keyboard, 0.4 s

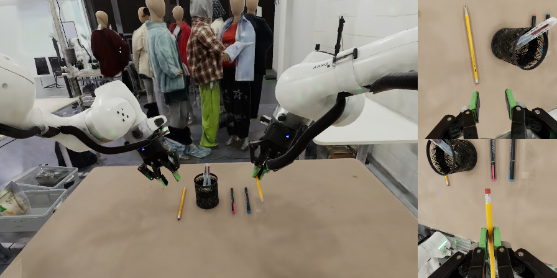R 113 392 581, -43 90 2, 90 43 -4, 6. L -150 446 651, 39 92 -1, 92 -39 -4, 37. Camera 579, -3 43 90, 100 7 0

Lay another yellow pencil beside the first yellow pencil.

R> a29 f6 s3 j3 x6 L> d19 r24 s33 l4 x1
